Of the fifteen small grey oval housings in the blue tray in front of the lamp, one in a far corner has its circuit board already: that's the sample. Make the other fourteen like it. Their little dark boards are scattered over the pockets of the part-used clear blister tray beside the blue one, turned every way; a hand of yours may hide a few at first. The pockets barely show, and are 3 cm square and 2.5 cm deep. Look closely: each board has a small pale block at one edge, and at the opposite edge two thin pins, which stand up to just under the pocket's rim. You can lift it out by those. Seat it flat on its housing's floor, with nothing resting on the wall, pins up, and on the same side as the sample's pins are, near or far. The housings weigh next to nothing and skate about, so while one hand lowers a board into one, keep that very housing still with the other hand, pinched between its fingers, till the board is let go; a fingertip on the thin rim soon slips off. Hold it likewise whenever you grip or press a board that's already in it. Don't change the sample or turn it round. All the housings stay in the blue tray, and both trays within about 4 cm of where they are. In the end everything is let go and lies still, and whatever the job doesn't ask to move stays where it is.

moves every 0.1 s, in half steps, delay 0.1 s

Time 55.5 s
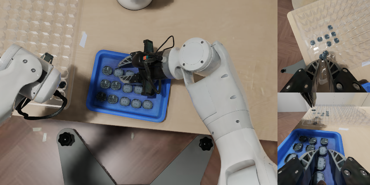C579 R490715304423564503504500600032e556647229 L441702294478596517560499580008e403617230

R500500500500500500490 L583500518500574500500
R500500500500500500490 L585500517500574500500
R500500500500500500494 L583498520502574500500
L585498517502574500500
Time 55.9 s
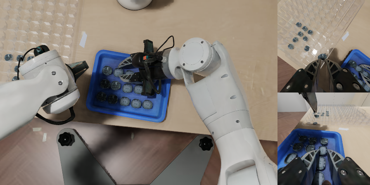C579 R490715304423564503504500600025e556647229 L459703298491596527593499536008e408615234

L581500518502568500500
L579500520502564500500
R500500500500500500507 L573502518500548500500e535514520
L569504518500534500500e541520522
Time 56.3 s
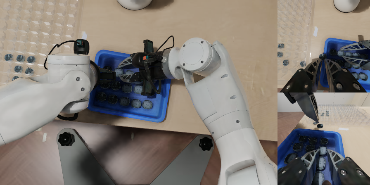C579 R490715304423564503504500600025e556647229 L475703301504596529599499490008e414616238

L557506513500516498500
L541506510
L518504507
L506500502
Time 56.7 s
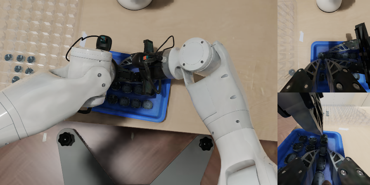C579 R490715304423564503504500600025e556647229 L484704303507596528598498483008e419618241

hold
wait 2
L506500500
L510502497
L516506497
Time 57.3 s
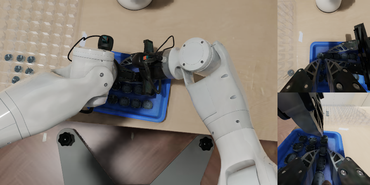C579 R490715304423564503504500600025e556647229 L485704303507596529599498483008e420618241

L514504497
L512506497
L510508497
L512510497
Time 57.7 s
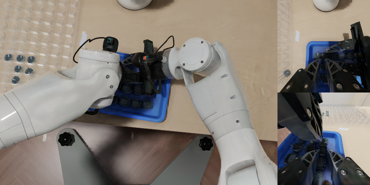C579 R490715304423564503504500600025e556647229 L488706302507596529599498483008e422619242

L510510497
L506512498
L504514500
L504514500
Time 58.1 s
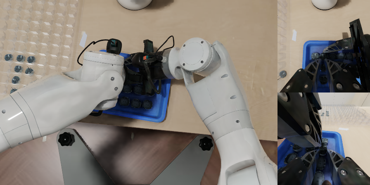C579 R490715304423564503504500600025e556647229 L489708302507596529599498483008e424620242

L502514500
L500514500
L502512500
L502508500
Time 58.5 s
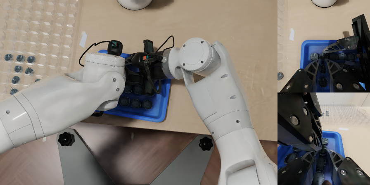C579 R490715304423564503504500600025e556647229 L489710302507596529599498483008e424621242

L502504500
hold
L506502500
L508502500
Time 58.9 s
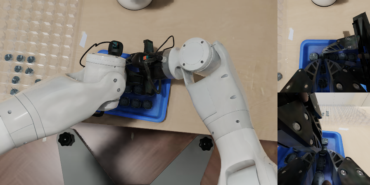C579 R490715304424564503504500600025e556647229 L490711302507596529599498483008e425622242

L506504500
L502504500
L500504500
hold
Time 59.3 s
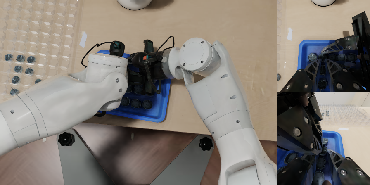C579 R490715304424564503504500600025e556647229 L490711302507596529599498483008e426622243

hold
hold
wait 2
L498502498500500500506
L500502498500500500506
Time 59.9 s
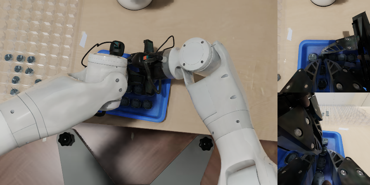C579 R490715304424564503504500600025e556647229 L490711302507596529599498483009e426622243

hold
hold
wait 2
L500488500
L500480500
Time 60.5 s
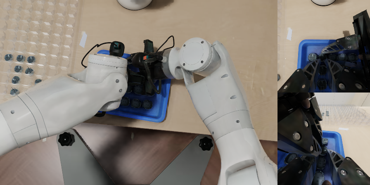C579 R490715304424564503504500600025e556647229 L490710302507596528599498483013e425621242

L494472502
L486470507
R500500500500500500514 L478476505
R500500500500500500507 L474482503
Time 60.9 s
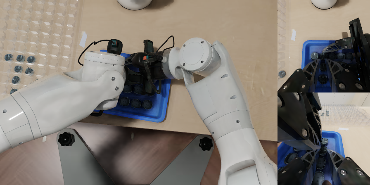C579 R490715304424564503504500600030e556647229 L488706302507596528599498483013e422620242

R502490504 L456492500500486502500
R504478506 L446496499498474500500
R514466505 L438498497498454500500
R520462501 L432500498498438502500
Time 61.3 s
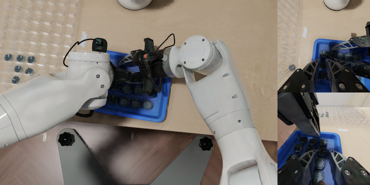C579 R491711304424564503504500600032e558647229 L477705301500596528600498504013e418620239

R515478489 L434500494496430500500e487524485
R509492477 L434500496496424498500e489524487
R512500461498498502500 L434504496496422496500
R517500451498496504500 L432502498496424498500
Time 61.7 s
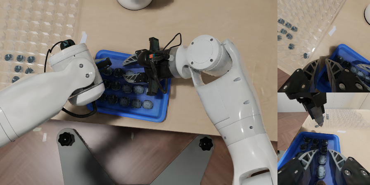C579 R494707301423564503504500600032e565650224 L464706300487597522583499556013e415623237

R521504445 L430502498496422498500
R521504441500496504500 L430500498498422498500
R519504443500496504500 L430502496498422498500
R519506447500496504500 L430502496498422496500
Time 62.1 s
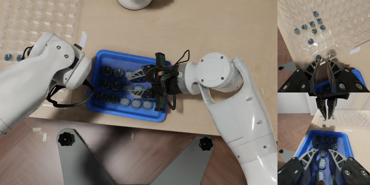C579 R498708290422562501501500600032e573655216 L450706299480597509539499592013e414624235

R514504457 L434504496498428496500
R510504467 L436506497498432496500e488496493
R503502484 L452506497500448498500e492496494
R502502496 L460504502502462500500
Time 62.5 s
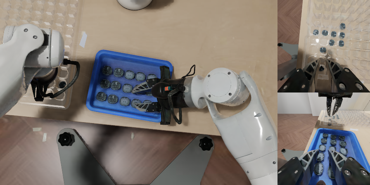C579 R500708283421561500500500600032e578657210 L438707297480598498492500600013e412624234

Re508492506 L482502501500480498500
Re508492506 L490500501
R504502500
hold
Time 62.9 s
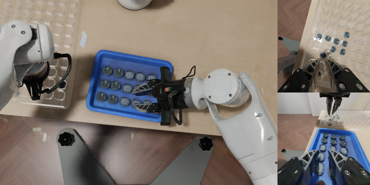C579 R500708283421561500500500600032e579656210 L437708297481598497483500599013e411625233

hold
hold
R496504498 L498502502
R490504501 L498506502500502500500
R486504499 L500510500
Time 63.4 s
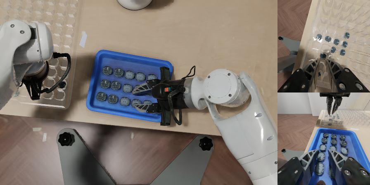C579 R500709283421561500500500600032e578656210 L436708298481598497483500599013e411625233

R484506499 L504510500
R488506501 L504508500
R490508501 L504508502
R490508501 L502510502
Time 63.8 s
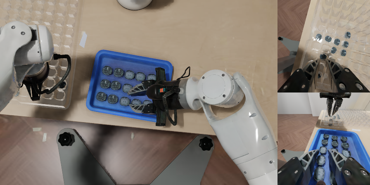C579 R497710283421561500500500600032e577657211 L436709297481598497483500599013e411625233

R488508501 L504510500
R490508501 L504510500
R492508500 L504512502
R494508500 L502514502
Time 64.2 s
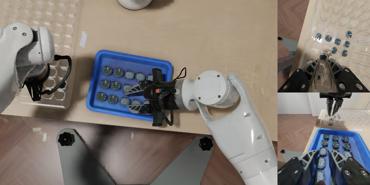C579 R495712283421561500500500600032e575657211 L436711297481598497484500599013e412626233

R496506500 L502510500
L504504500
L504500502
L504500502
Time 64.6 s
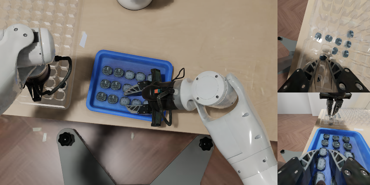C579 R495713283421561500500500600032e575657211 L436713297481598497484500599013e412627233

hold
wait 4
R500504500 L500500500500502500494
R500510500 L500500500500502502494
R500512500
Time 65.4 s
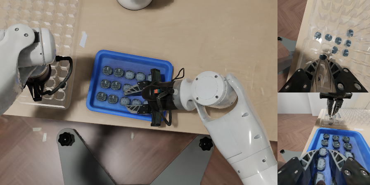C579 R495713283421561500500499600032e574657211 L436713298481598497485500599008e412627233

R500512500
R500506500 L500484500
L500470500
L496454502
